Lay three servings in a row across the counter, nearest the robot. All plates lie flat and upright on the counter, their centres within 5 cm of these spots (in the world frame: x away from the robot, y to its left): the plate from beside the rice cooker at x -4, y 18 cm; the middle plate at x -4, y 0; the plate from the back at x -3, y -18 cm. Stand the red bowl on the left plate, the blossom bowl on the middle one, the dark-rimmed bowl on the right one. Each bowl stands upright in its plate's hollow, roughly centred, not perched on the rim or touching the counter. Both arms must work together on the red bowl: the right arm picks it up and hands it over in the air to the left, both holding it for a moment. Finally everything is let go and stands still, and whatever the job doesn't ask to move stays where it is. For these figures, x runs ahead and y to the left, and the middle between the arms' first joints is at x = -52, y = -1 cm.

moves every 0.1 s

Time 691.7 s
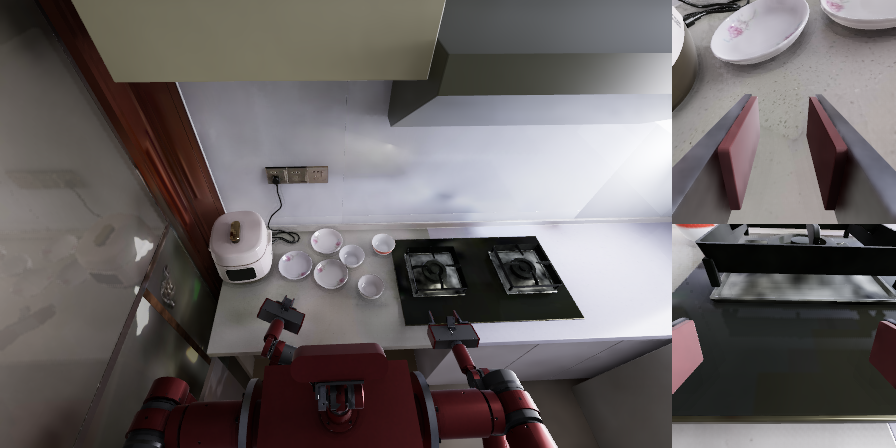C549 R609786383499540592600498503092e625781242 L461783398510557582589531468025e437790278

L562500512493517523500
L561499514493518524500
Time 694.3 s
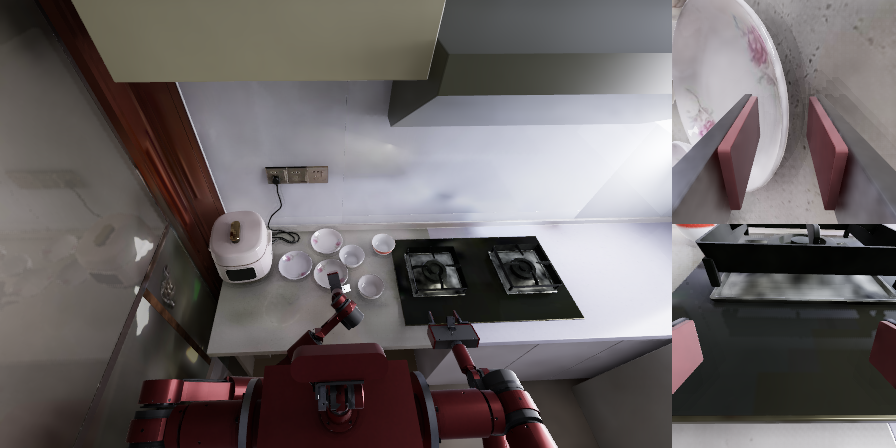C549 R609786383499540592600498503092e625781242 L505793416498579562523560424018e458769319

L502507507501500499483
L501503504500500500488
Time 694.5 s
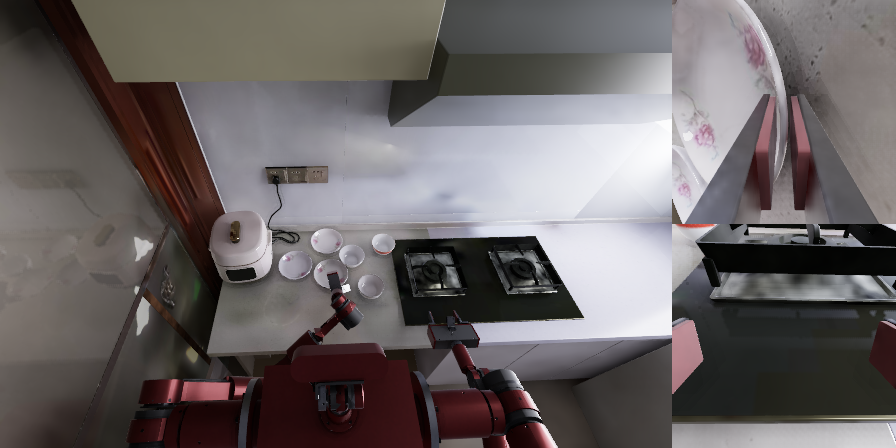C549 R609786383499540592600498503092e625781242 L505794417499578562523561424005e458769319

L501500502500500500493
L502499501
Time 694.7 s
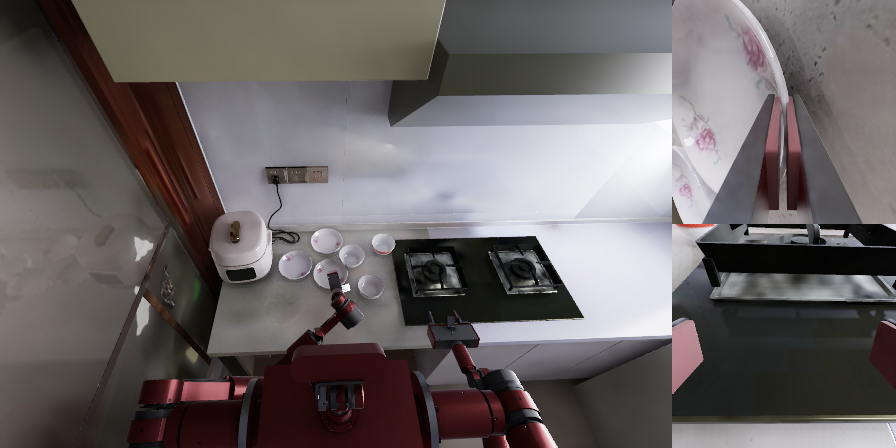C549 R609786383499540592600498503092e625781242 L505794418498578562523561424002e458769319

hold
hold
L496495498
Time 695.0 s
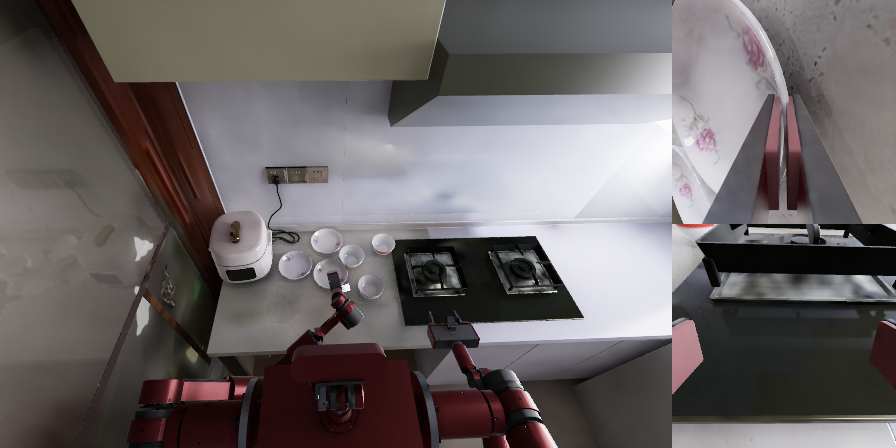C549 R609786383499540592600498503092e625781242 L505794417499579562523560424002e458769319

L491490495
L488483493
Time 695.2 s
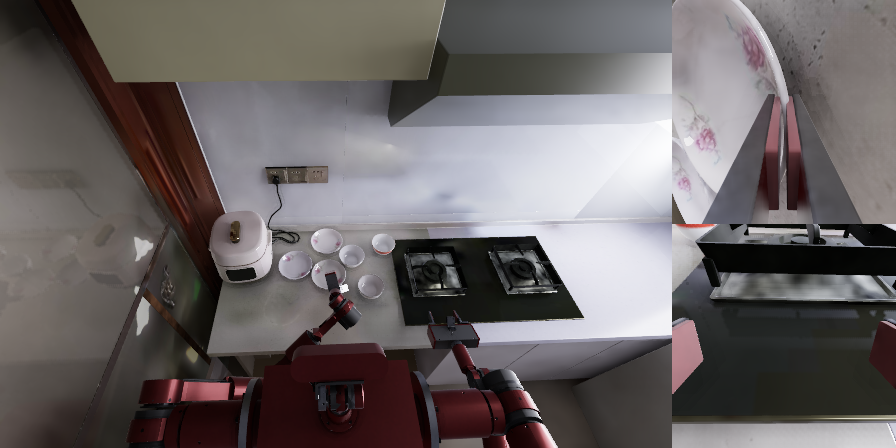C549 R609786383499540592600498503092e625781242 L502793416498579561524560423002e457770318

L487477493
L488476493
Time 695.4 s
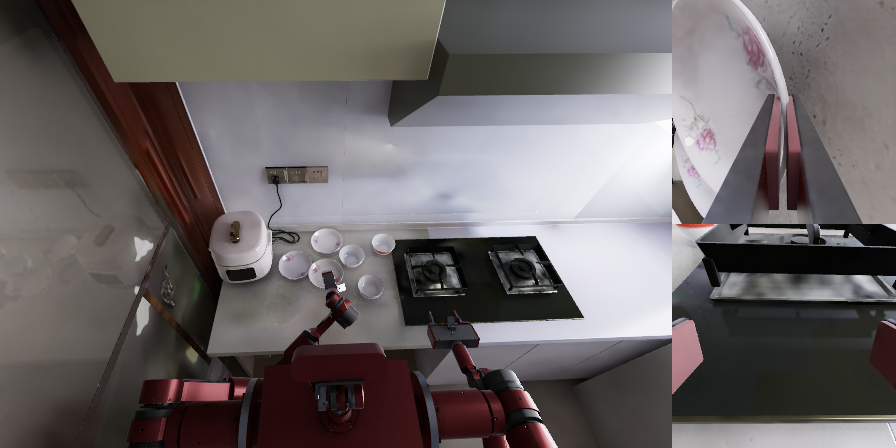C549 R609786383499540592600498503092e625781242 L499788414498579561524560423002e457770318

L489477494
L495487497
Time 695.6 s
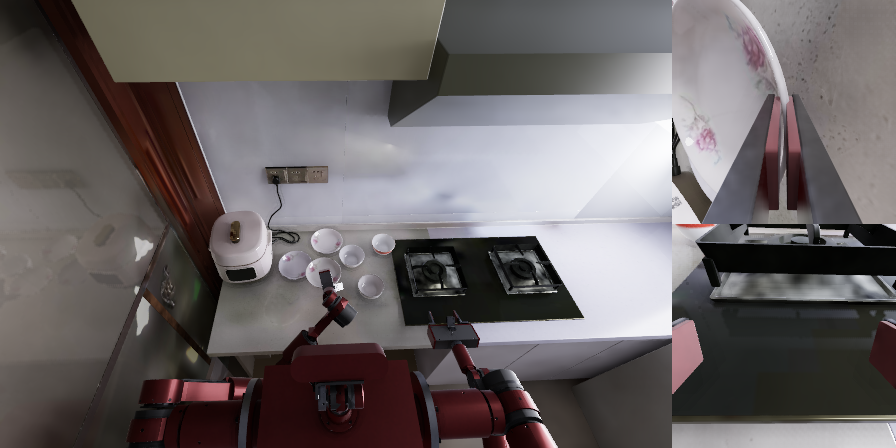C549 R609786383499540592600498503092e625781242 L497784413498579561524560423002e457770318

L500496500
hold
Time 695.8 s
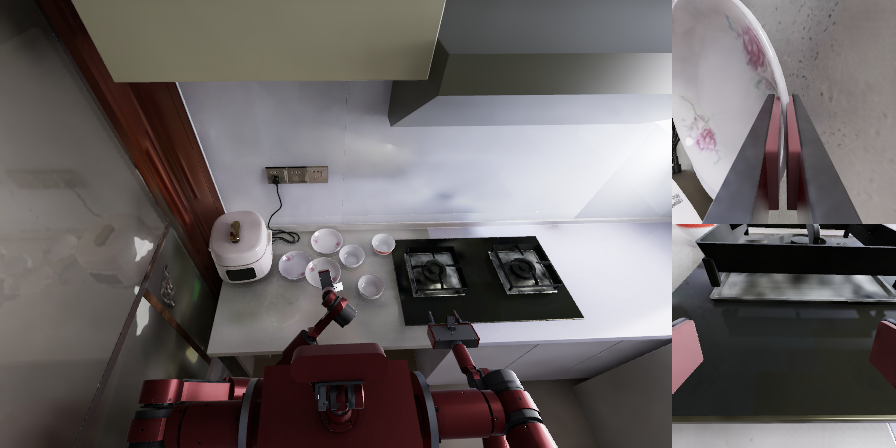C549 R609786383499540592600498503092e625781242 L497784412498579561524559423002e457770318

hold
hold
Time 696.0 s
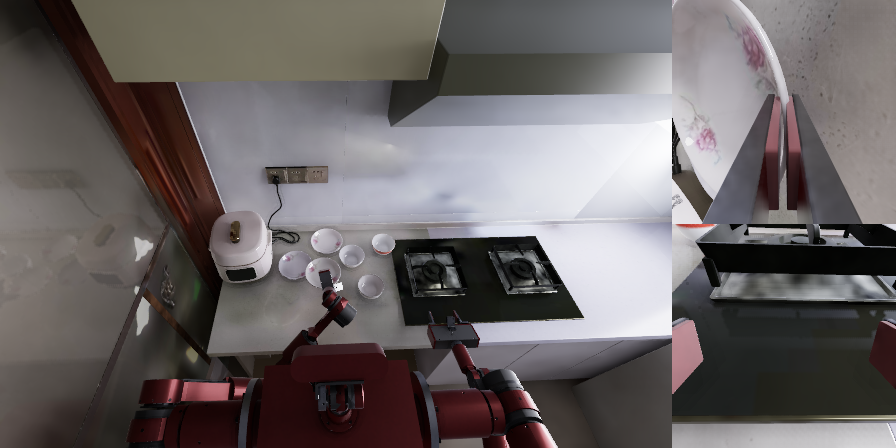C549 R609786383499540592600498503092e625781242 L497784412498579561523560423002e457770318

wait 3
L485500500500508500498
L470500500500515500498
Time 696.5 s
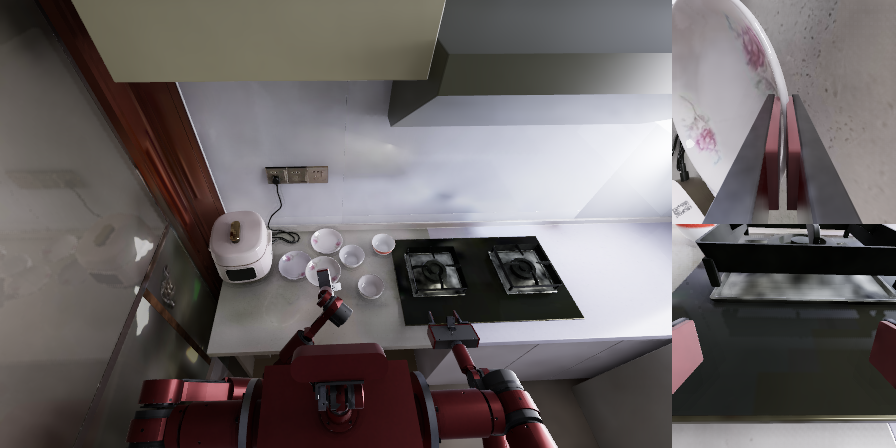C549 R609786383499540592600498503092e625781242 L494782413504579562516560422002e453773318

L458502494500522500498
L455502488500529500498
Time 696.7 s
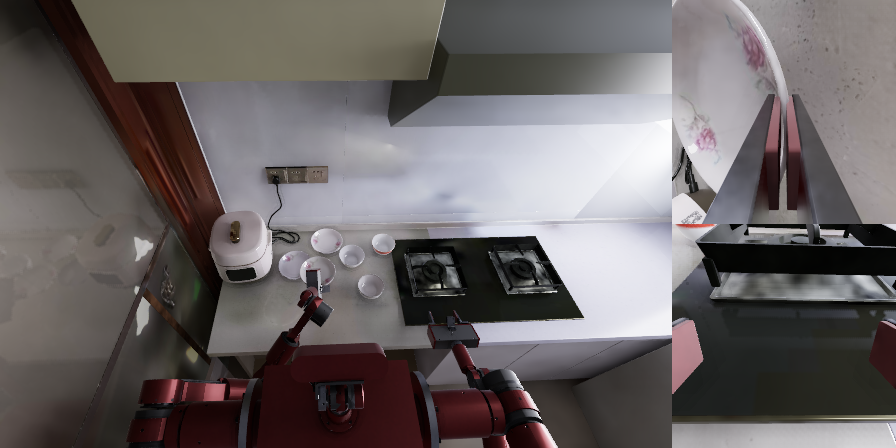C549 R609786383499540592600498503092e625781242 L485783411516579560501560420002e443778319

L467502478500531500498
L481501470500532500498
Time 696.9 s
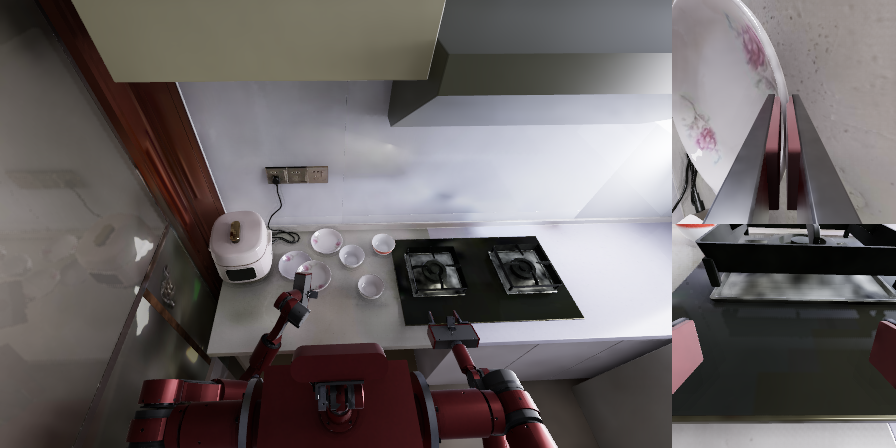C549 R609786383499540592600498503092e625781242 L479783405529579554482560422002e433782318

L503501459500532500498
L518501452500531500498
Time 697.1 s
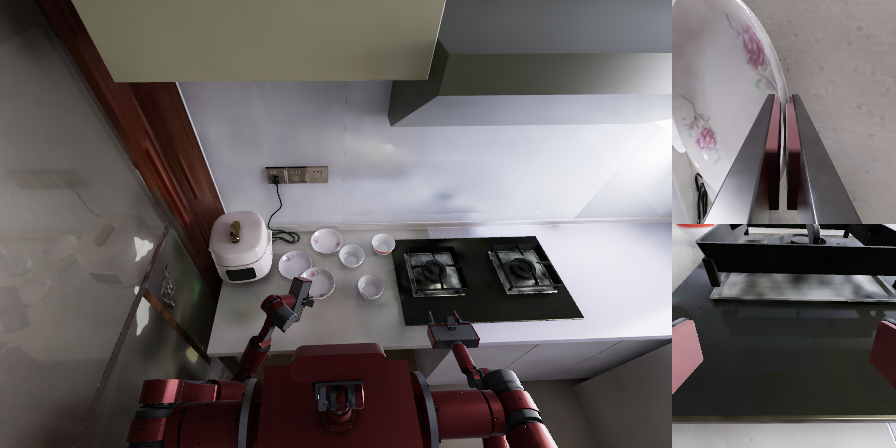C549 R609786383499540592600498503092e625781242 L481783396541579546464560428002e426784318

L519515463500527500498
L512528479500522500498
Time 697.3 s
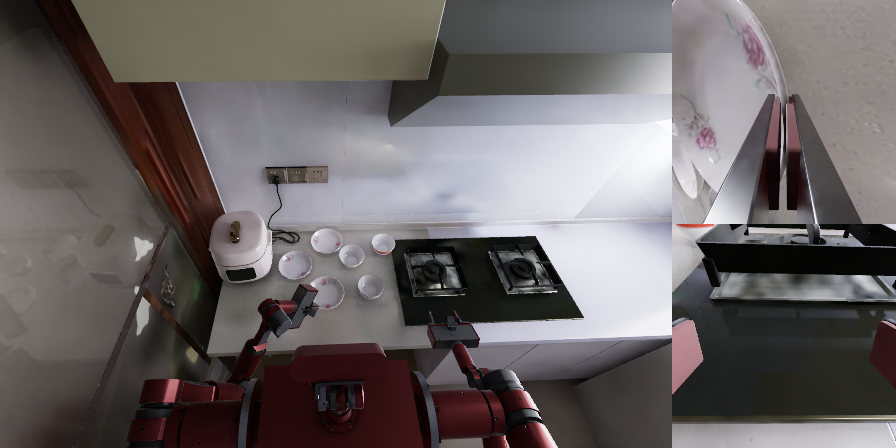C549 R609786383499540592600498503092e625781242 L486786389550578537451561437002e422786317

L505526490500513501498e475506498
L501518497500506500498e482503500
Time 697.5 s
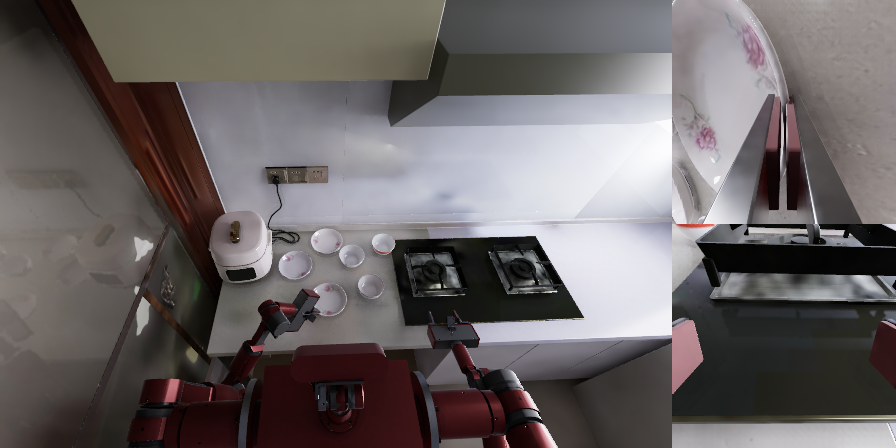C549 R609786383499540592600498503092e625781242 L486792388551579533446560441002e417787315

L500513500
L500510500
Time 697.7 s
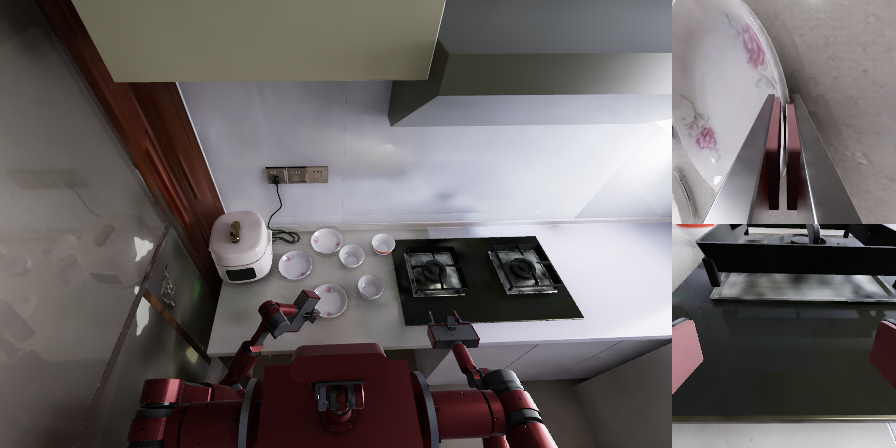C549 R609786383499540592600498503092e625781242 L487794388552579532445560442002e415787315

L500505499500500500516
L500500499500500500516
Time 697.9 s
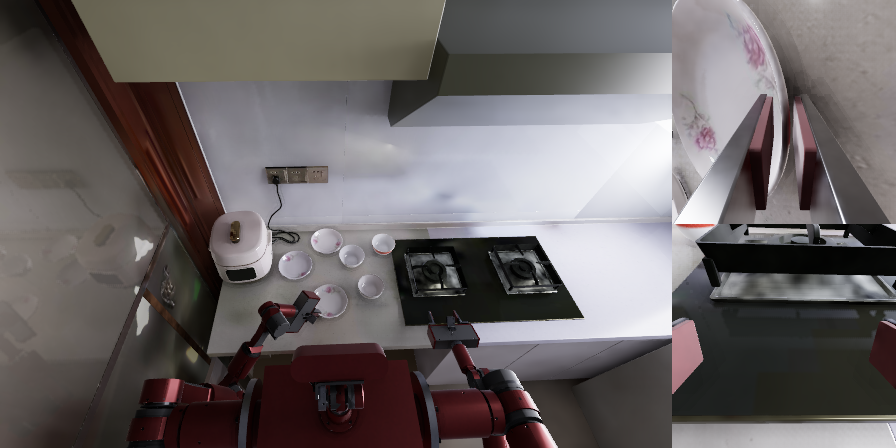C549 R609786383499540592600498503092e625781242 L487795388553579532445560442014e415788314

L500499500500500500507
hold
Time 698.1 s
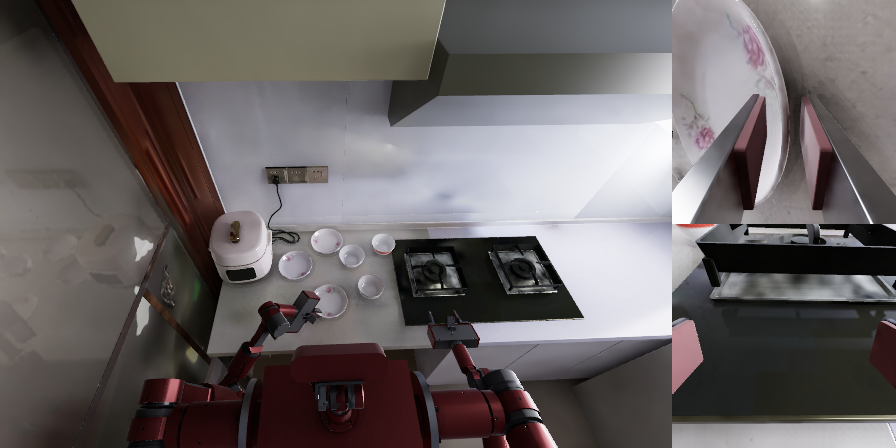C549 R609786383499540592600498503092e625781242 L487795388553579532445560442018e415788314

hold
hold
R486498505496503503460 L491487495499499500507
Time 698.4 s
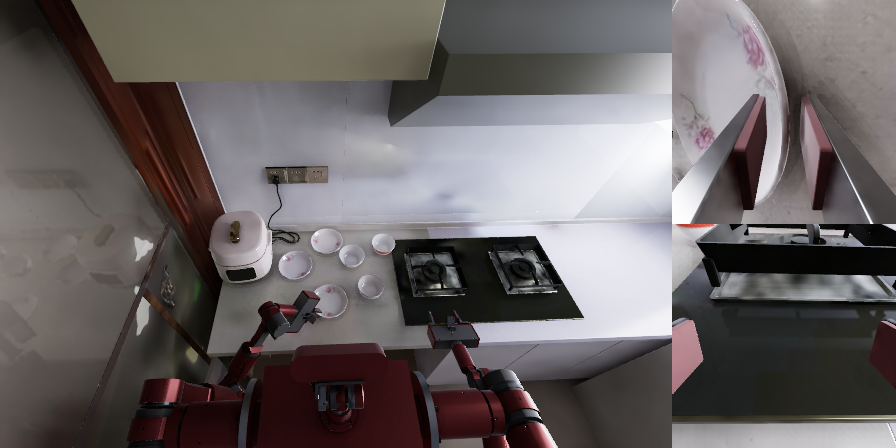C549 R608787383499542591600498502080e623782243 L486794387552579532445560442020e415787315

R473495511492505506460 L483474491499497500507
R458490517488508510465 L490474515500489500500
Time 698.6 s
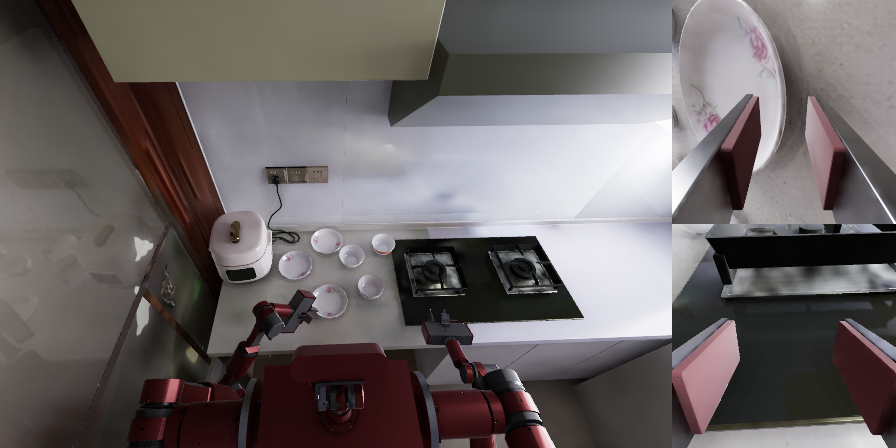C549 R602786385501549587600503497045e611788253 L483788387551579534448560439024e416786317

R450489520485510511483 L499478539500481500500
R444485522484511513500 L508488554500480500500
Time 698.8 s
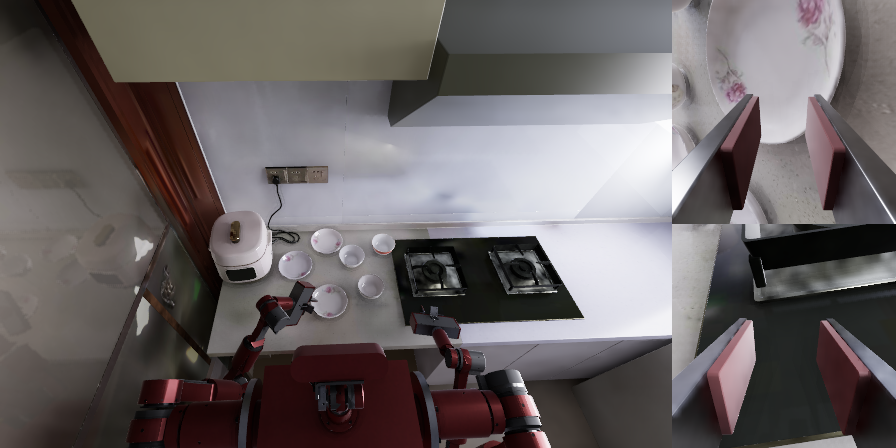C549 R591785389504560580599510488033e591791270 L483784396546579541457560432024e421784321

R442485523484511513500 L513497561500481500500
R441485523484511513500 L514499563501482500500e520479527
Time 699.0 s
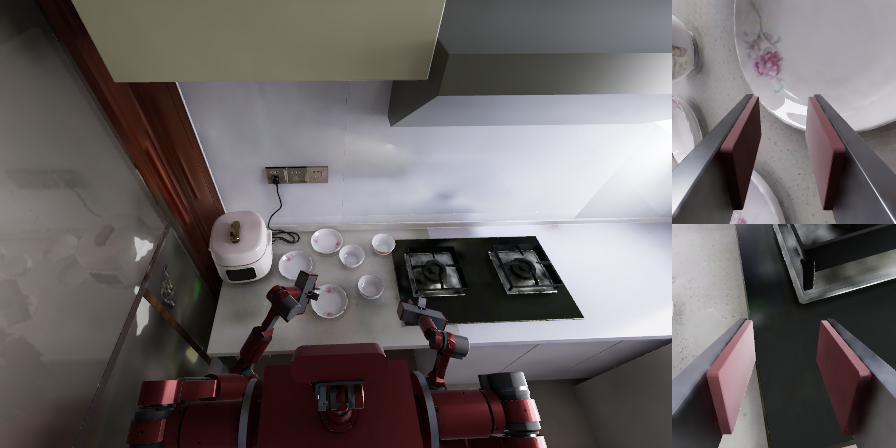C549 R579782393505570571596516478034e572789288 L485784410539579547467560427024e427779326

R441485522484511513500 L515499563501482500500e520476528
R444486520485510512500 L514500564500482500500
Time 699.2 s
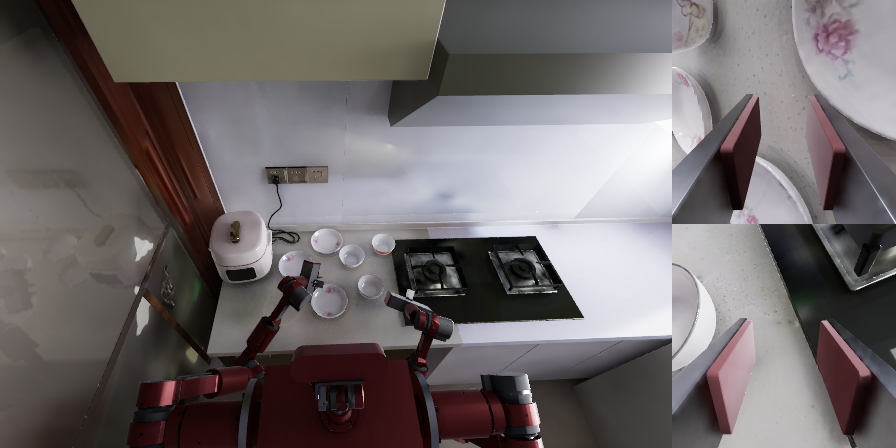C549 R567779397504579562592521467034e558781301 L488785423532579552478560423024e431774332

R448487519485509511500 L514499563500482499500
R460490515489507508500 L514498560500483499500
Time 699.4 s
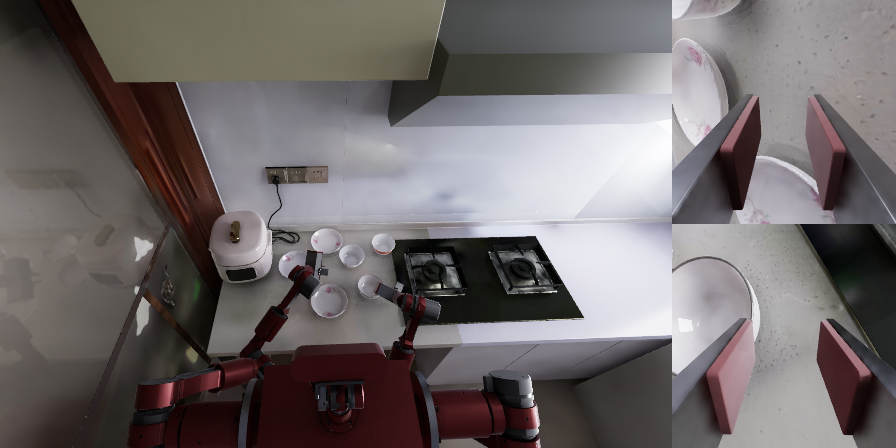C549 R557777400501585553588524460034e549774310 L490786437525579556489560420024e436768338

R470491512492505506500 L514499557500484500500
R485496505496503503500 L511497544501488500500
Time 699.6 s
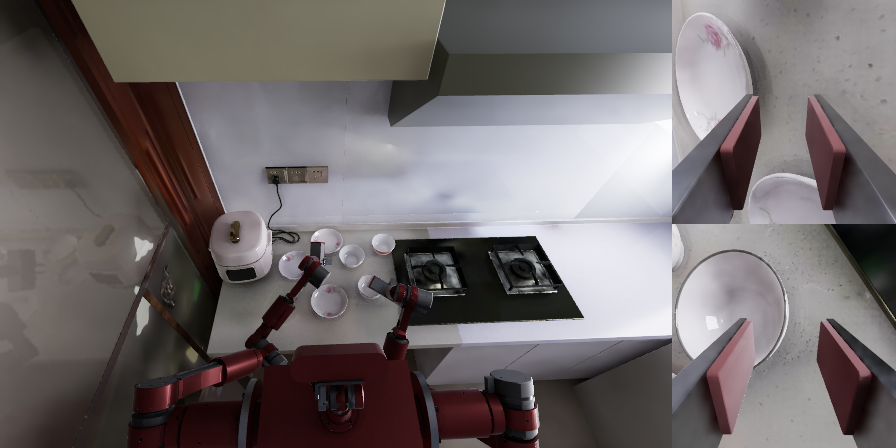C549 R552776402500587548586525456034e545770314 L492786448519579558498559420024e441760344

R496497502 L508496533501492500500
L504498517500496500500
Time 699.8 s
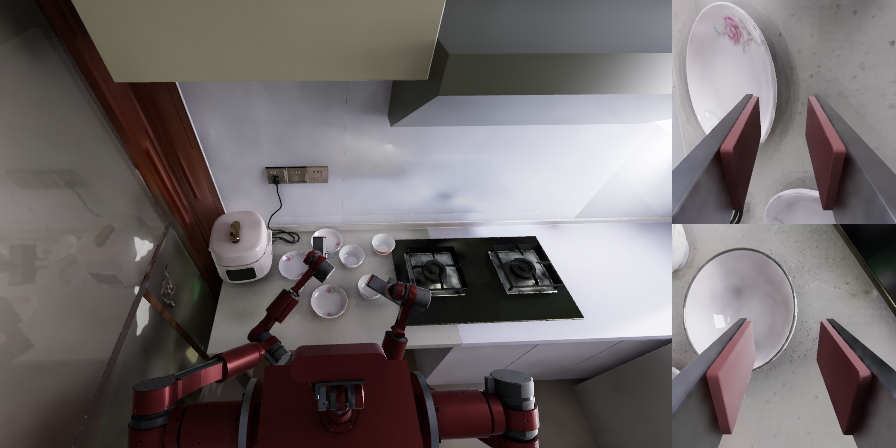C549 R551776402500588548586525455034e544769314 L493786454516579559502560420024e443755347

L501498505
hold
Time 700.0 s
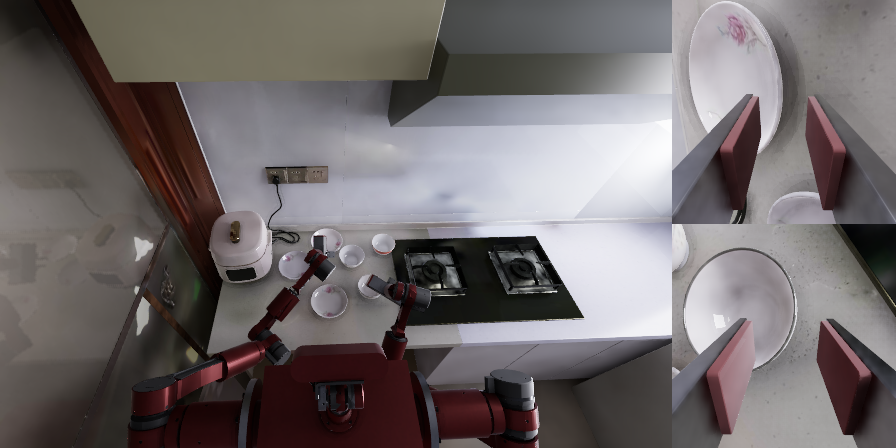C549 R551776402500588548586525455034e544769314 L493786454515579559502560420024e443754348

hold
R503516507 L504510509
R507531513 L508520517
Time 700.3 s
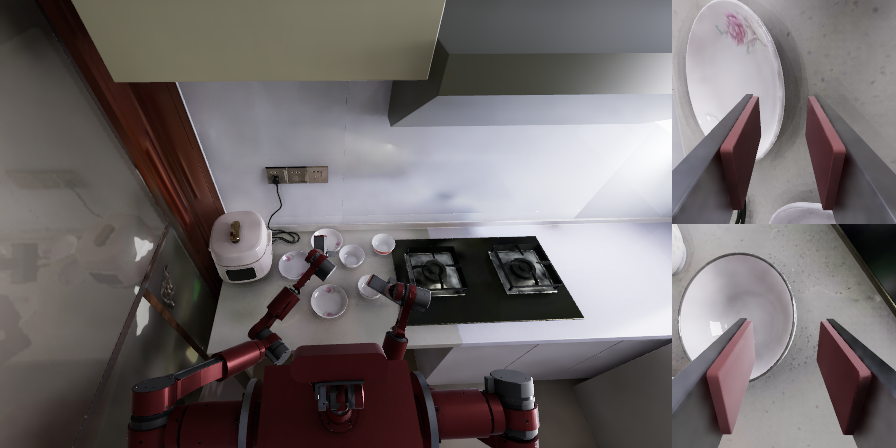C549 R552779404500587549586525455034e546770314 L494788457515579560502560420024e443753349

R506531513 L507517516
R503524511 L504512512
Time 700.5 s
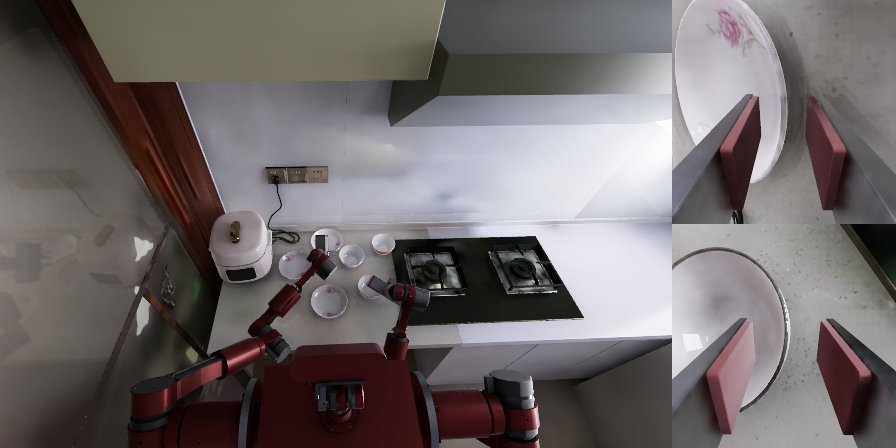C549 R553785407500587549586525455034e548772312 L495792460515579560502560420024e443750350

R500517509 L502509508500499500484
R500513507 L502507505500499500484
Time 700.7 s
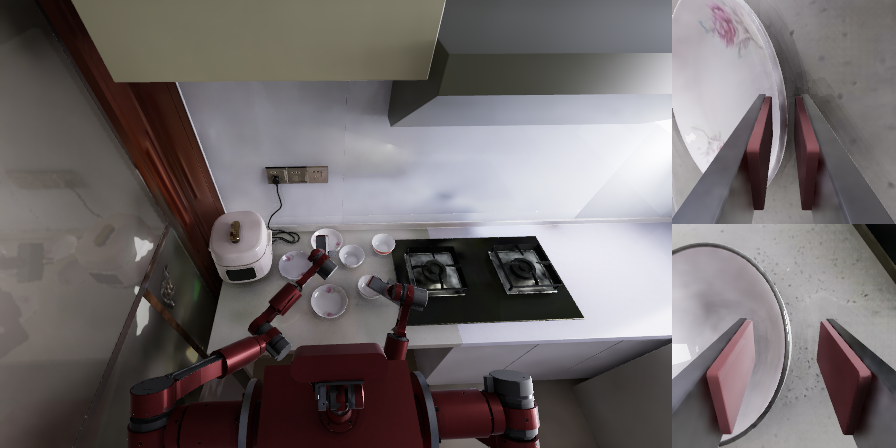C549 R553789409500587549586525455034e549773312 L495794461515579559503560420009e444749351

R500507503499499500466 L501503503500500500488
R501502500499499500466 L500501501500500500493
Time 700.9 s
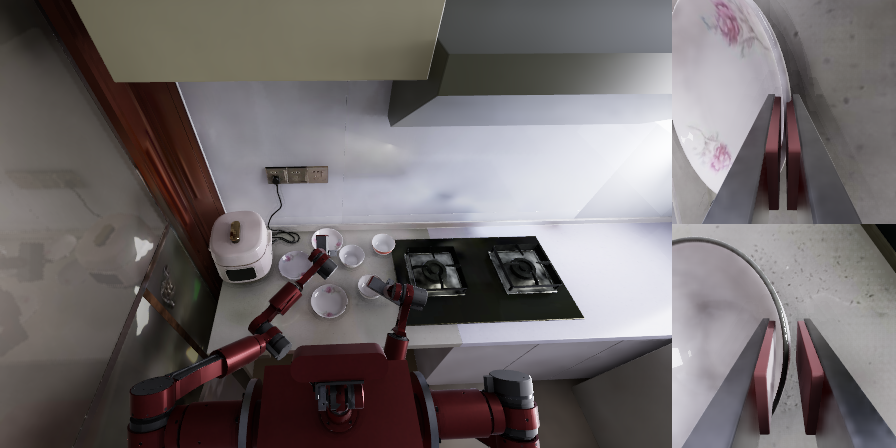C549 R553790409500588548586525455008e549773312 L495794462515579560503560420002e444748352

R500500500500500500489
R500500500500500500495
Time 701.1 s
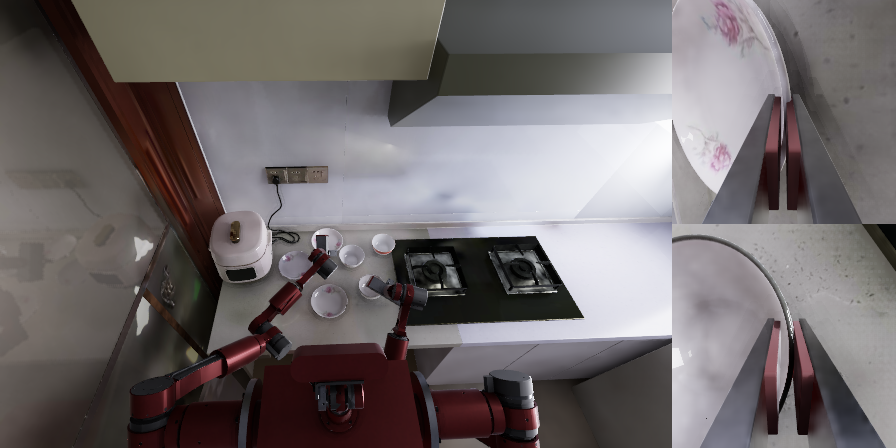C549 R553790409500588548586525455006e549773312 L495794462515579560503560420002e444748352

R500500500500500500494
R500500500500500500494
R500490500 L500489500
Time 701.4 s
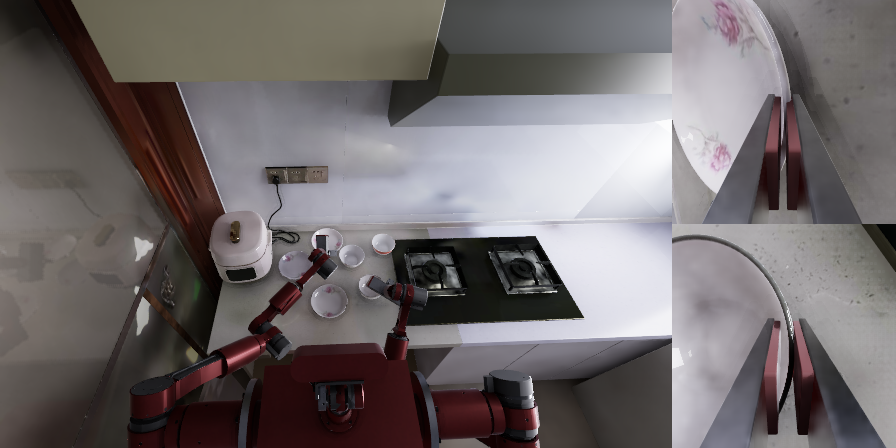C549 R553790409500588547586524455006e549773313 L495794462514579559503560420002e444748352

R500479500 L500478500
R505466505 L500472500
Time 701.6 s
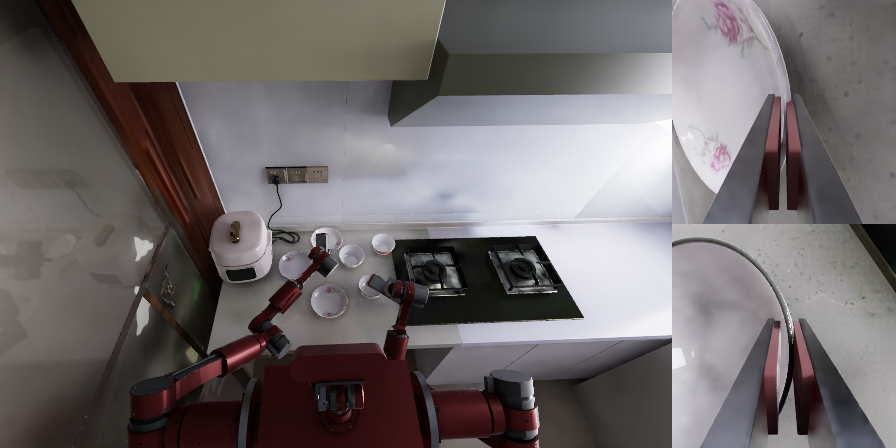C549 R554785409500588547586524455006e549771316 L495790462514580559503559419002e444747352

R510457510 L501468501
R525469525 L501481501
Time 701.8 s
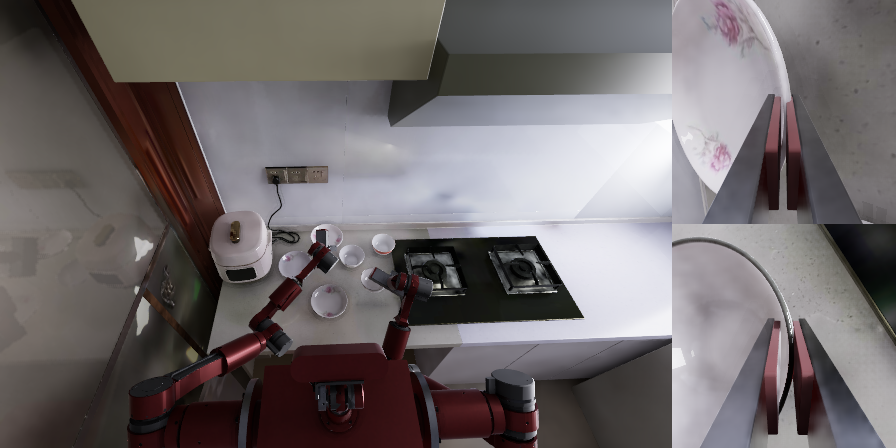C549 R557777412500588547586524456006e549768324 L495784462514580559503559419002e445745353

R538484536 L500494501
R543492539
